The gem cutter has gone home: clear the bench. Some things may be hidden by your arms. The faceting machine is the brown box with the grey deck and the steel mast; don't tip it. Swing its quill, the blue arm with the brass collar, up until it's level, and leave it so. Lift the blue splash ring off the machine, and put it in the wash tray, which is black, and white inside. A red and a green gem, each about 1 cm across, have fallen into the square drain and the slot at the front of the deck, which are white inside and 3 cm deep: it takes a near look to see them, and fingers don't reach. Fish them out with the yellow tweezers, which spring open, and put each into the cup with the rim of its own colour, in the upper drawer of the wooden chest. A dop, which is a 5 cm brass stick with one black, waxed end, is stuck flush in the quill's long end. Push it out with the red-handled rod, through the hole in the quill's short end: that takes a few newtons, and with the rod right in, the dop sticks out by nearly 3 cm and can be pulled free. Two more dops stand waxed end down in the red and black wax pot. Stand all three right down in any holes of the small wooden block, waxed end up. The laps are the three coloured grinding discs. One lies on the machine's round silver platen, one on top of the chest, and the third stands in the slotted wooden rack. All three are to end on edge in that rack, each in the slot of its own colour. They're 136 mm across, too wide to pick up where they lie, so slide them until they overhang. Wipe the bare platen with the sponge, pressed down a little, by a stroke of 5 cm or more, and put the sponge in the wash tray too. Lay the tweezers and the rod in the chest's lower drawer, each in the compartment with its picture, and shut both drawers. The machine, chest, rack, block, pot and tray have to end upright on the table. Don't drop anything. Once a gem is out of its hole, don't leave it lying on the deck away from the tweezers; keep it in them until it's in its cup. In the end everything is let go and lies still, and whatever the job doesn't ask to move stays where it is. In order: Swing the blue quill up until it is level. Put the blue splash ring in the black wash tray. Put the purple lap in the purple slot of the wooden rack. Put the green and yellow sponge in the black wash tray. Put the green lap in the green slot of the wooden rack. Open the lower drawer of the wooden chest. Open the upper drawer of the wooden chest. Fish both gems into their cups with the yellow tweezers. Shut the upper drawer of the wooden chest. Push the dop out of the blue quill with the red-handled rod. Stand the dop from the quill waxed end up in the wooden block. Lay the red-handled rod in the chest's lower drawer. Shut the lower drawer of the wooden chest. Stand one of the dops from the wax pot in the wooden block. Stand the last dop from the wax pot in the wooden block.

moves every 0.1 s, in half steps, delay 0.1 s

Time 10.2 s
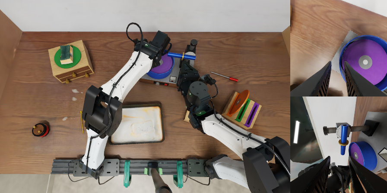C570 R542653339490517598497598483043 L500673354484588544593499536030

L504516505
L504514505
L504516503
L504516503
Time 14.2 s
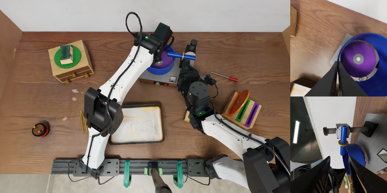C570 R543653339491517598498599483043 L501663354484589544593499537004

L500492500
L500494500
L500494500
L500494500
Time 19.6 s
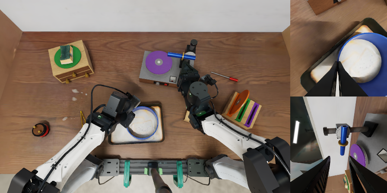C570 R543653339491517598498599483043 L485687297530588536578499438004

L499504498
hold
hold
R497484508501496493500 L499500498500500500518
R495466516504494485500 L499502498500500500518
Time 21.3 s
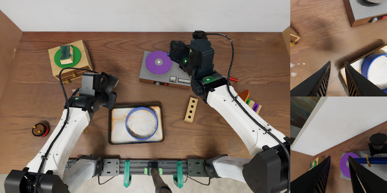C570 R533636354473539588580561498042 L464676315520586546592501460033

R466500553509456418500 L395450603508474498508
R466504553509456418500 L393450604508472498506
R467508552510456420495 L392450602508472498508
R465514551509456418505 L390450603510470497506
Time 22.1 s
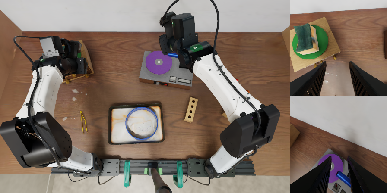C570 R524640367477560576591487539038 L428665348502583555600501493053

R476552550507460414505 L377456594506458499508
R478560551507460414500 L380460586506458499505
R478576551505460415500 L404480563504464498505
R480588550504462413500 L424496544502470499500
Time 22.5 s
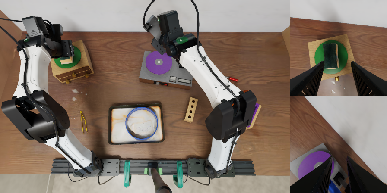C570 R519648374488568573565450557034 L408659366492582557599500514063

R483590546503464416506 L456510519499480498500
R485590543502464419500 L474516506500488500500
R493572537504470431500 L482506500501492502500
R497558530505476442500 L484504499501494502500
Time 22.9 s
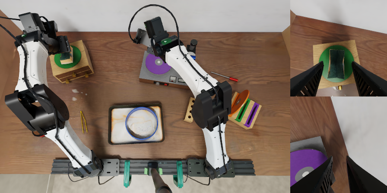C570 R515662380501570571528431567033 L403661370488582556598499522065

R501540524506484462500 L487506495498494501500
R501532520506492475500 L487504495498494501500
R501526515505496487500 L488504495498494501500
R499532512500498491500 L488504495
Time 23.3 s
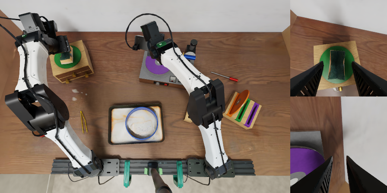C570 R515666382507567574510426566033 L403661371487582556597500523065

R498536505496500493500 L489504496
R500538504497500495500 L491504495
R500536504497502495500 L494504496
R499536503497500495500 L497504499
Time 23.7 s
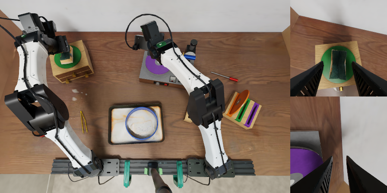C570 R515666383507566575508425566033 L401661370486582556597500525065

R499534503496500495500
R498522501
R498508501
R498496501
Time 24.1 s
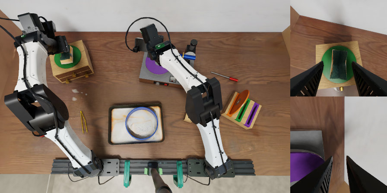C570 R515671383509568573507426567033 L401661370485582556597500525065

R498492501
R498494501
R498494501
R498494501
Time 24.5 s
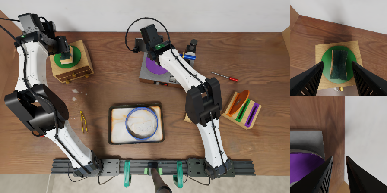C570 R515671383509568573507426567033 L401662370486582555597500525065

R498494501
R498494501
R501494502
R500494500
R500494500
R502502499
R502508499
R504518494
R505528488496500497500
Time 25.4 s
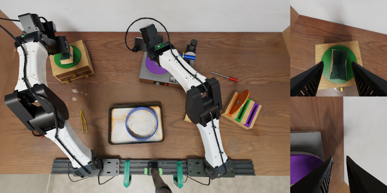C570 R515671384508566574507425566033 L401662370486582555597500525065

R506522477
R506508468
R507496459
R507496452
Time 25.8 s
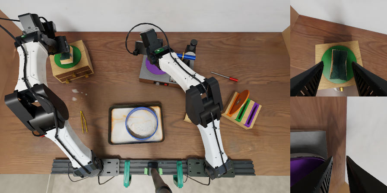C570 R515675382509566574506425566032 L401662370486582555597500525065

R506496457
R507498459
R505498469
R504498476
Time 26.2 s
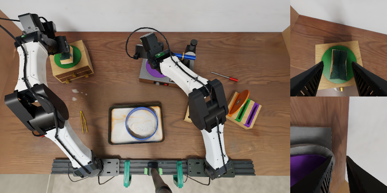C570 R516674377509566574505425566032 L401662370486582555597500525065

R503494483499502503500
R503492487502502504500
R502484490508502503500
R502476495512500501500
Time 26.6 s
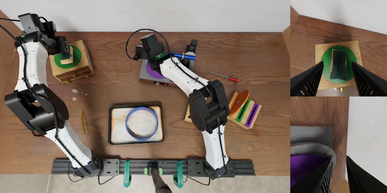C570 R516674376510565575506424565032 L401662370486582555597500525065

R501458497517500498500
R501440502521500498500
R506418486519500497500
R515402466516500497500
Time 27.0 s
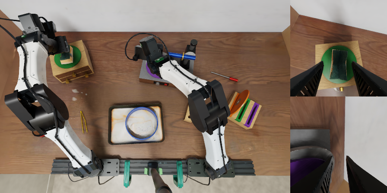C570 R515673377510559580505420559032 L401662370486582555597500525065

R524418417519492497514
R531444378523486497510
R533476350524480495520
R532492348526476494515
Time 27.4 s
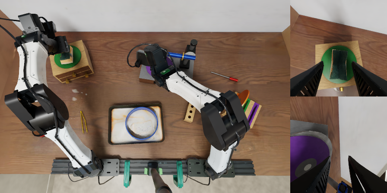C570 R518664363505549587503413549044 L401662370486582555597500525065

R531498354528476493524
R530496358528476493517
R526500380525478492520
R523508402523482493513
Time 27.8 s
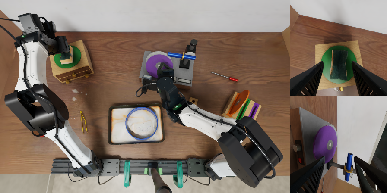C570 R522663339492532594499405532071 L401662370486582555597500525065

R516530450514490493508
R511552486505496491500
R508558507501500493500
R508566507496500493500
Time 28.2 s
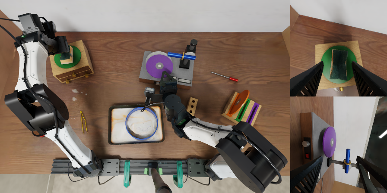C570 R523665331486521597498402520080 L401662370486582555597500525065

R508554503496500495500
R508542503
R508530503
R510522502497500499500
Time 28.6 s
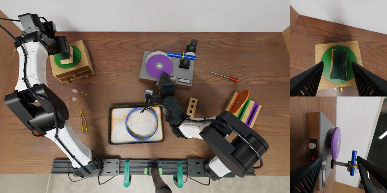C570 R522672332486521597496402520080 L401662370486582555597500525065

R510514502
R512514501
R512516501
R512514501
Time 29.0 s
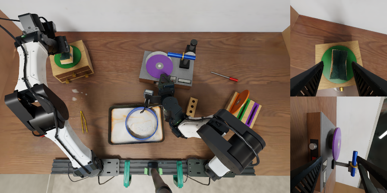C570 R522672332486520597497402520080 L401662370486582555597500525065

R509512500
R504508498
R499504498
hold
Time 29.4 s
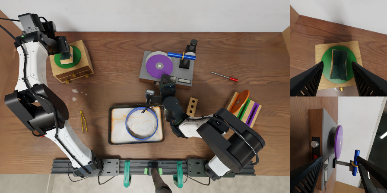C570 R523674332487521597496402521080 L401662370486582555597500525065

hold
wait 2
R501498506
R500496513
R498494523503502501500
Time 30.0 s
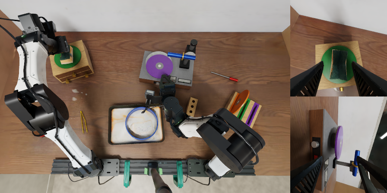C570 R523674332486522597496402521080 L401662370486582555597500525065

R493490530
R487484537
R486478540
R486482540
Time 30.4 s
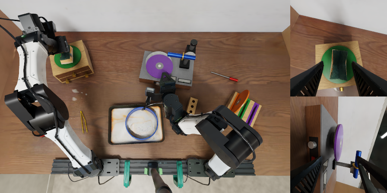C570 R524674335487522597496402521080 L401662370486582556597500525065

R487484537
R486484536
R486484536
R487488529
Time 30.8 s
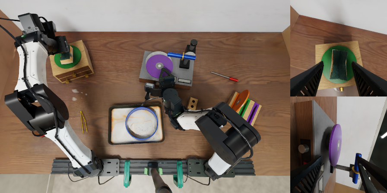C570 R523673340488522597497402521080 L401662370486582556597500525065

R488490521502498499500
R489490514
R491488513
R493488512
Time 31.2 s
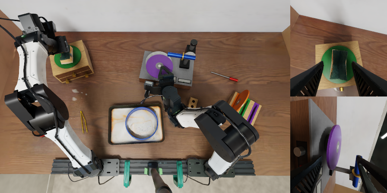C570 R522673343487522597496402521080 L401662370486582555597500525065

R493488512
R492488511
R492488511
R495490507
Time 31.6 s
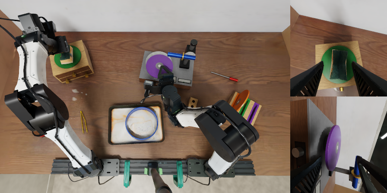C570 R522673343487521597496402521080 L401662370486582555597500525065

R497496504
hold
hold
R500500500500500500460
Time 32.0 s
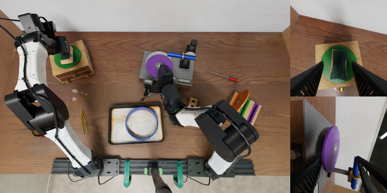C570 R521672344487521597496402520080 L401662370486582555597500525065

R500500500500500500460
R500500500500500500460
R499484503504500503460
R500478504506500504466
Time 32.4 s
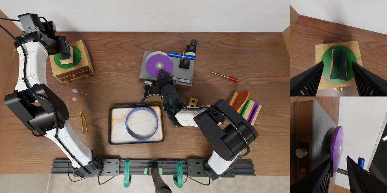C570 R521676343487525596493403525023 L401662370486582555597500525065

R499466507510502506487
R505500497497502499495
R505500496497502499495
R505498496500500500495
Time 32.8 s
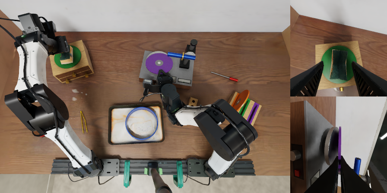C570 R521672345486521597496402521005 L401662370486582555597500525065

R502488490
R499476485501498502495
R500466478
R499458476
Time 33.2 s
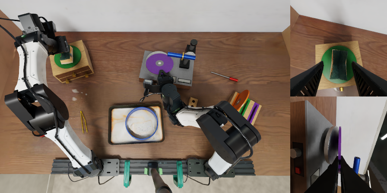C570 R521671344486522597495403522005 L401662370486582555597500525065

R500468478
R497480481501500502495
R495494485
R497500488
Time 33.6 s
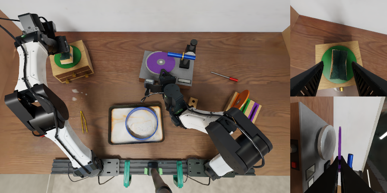C570 R522666342486521597496402521005 L401662370486582555597500525065

R497498490
R496498491
R496496493
R498496496
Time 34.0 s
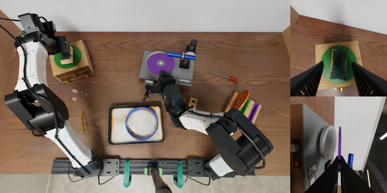C570 R522666341486522597495402521005 L401662370486582555597500525065

hold
hold
hold
hold
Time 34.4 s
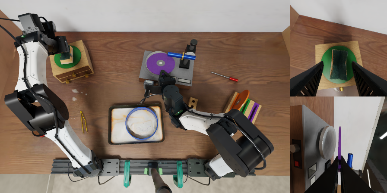C570 R522666341486521597496402521005 L401662370486582555597500525065

R498486479498498501495
R499470456496498502495
R503452429491498504495
R510444415487500506495
R530430416486508513495
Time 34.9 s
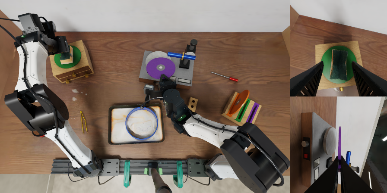C570 R522662331485528595494404527005 L401662370486582555597500525065

R548418425486518522495
R575400452491532531495
R587382477497542539495
R590364493503548547495
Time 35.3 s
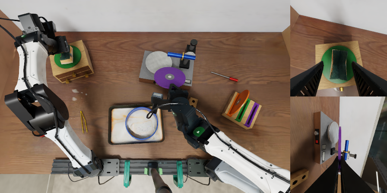C570 R530654318489538592498408538005 L401662370486582555597500525065

R598362496505550551495
R613380489502556555495
R622394485501560557495
R629414481501564562495
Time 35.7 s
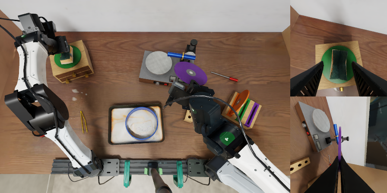C570 R549634313506541591529412538005 L401662370486582555597500525065

R632428478504566563495
R630448474502566564495
R625460474503564565495
R621474474503562565495
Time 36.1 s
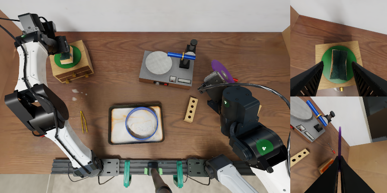C570 R570626308526547584559423524005 L401662370486582555597500525065

R616484472503558565495
R610502470502554564495
R603514474502550564495
R596538477500546564495
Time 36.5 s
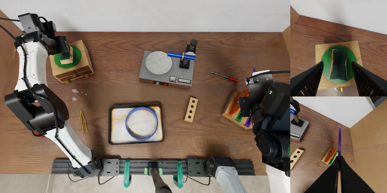C570 R598625298545559567585448489005 L401662370486582555597500525065

R592554484500542564495
R581580489500536563495
R574594492502532559495
R564608495502526555495
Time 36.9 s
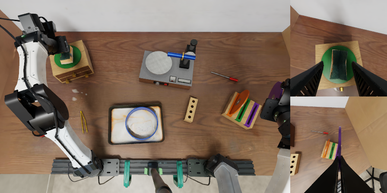C570 R615633291546572553588470464005 L401662370486582555597500525065

R560612495503526552495
R543598501505518542495
R531586505505514533495
R512566510506504522495
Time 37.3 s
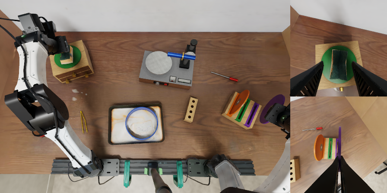C570 R627652288536582544584492446005 L401662370486582555597500525065

R501558511505500515495
R496542511505498511495
R501530511504498507495
R503518510504498507495
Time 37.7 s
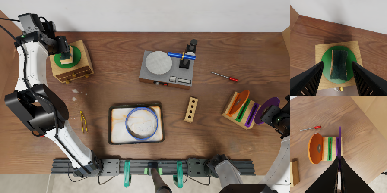C570 R628659289534582545583497444005 L401662370486582555597500525065

R500514509502496508495
R499514507502496508495
R499514507502496508495
R499514507501496506495
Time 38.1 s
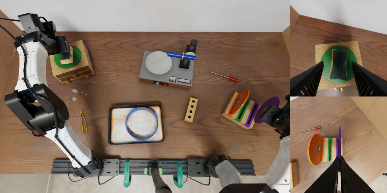C570 R628659289534582546583497444005 L401662370486582555597500525065

R501514506501496506495
R500512504501498506495
R499508503
hold
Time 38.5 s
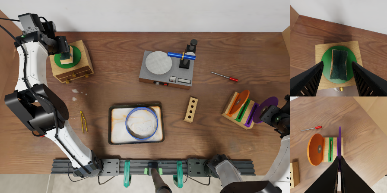C570 R628660290532583547583499445005 L401662370486582555597500525065

hold
hold
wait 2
R501506497
R498512496
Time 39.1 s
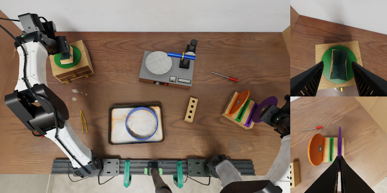C570 R628661290531582547584500445005 L401662370486582555597500525065

R497518495498498501495
R496518497
R499518498
R497520499
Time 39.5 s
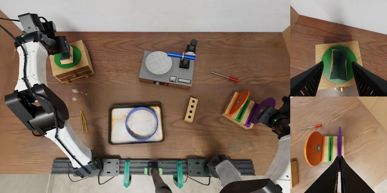C570 R628664290530583547584500446005 L401662370486582555597500525065

R497530499
R499536498
R499534498
R499530498
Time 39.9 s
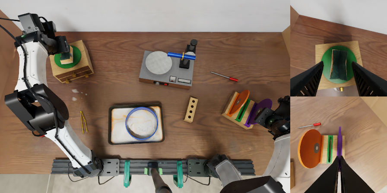C570 R628669290530583548584500446005 L401662370486582555597500525065

R500518500
R503510501
R503504501
hold
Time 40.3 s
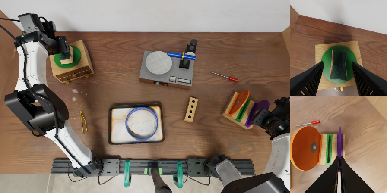C570 R628672290530583547584500446005 L401662370486582555597500525065

hold
hold
R500500500502500499519 L502522495499500498500
R500502500502500499519 L505544491496502497500
R502488504503500496515 L504558489
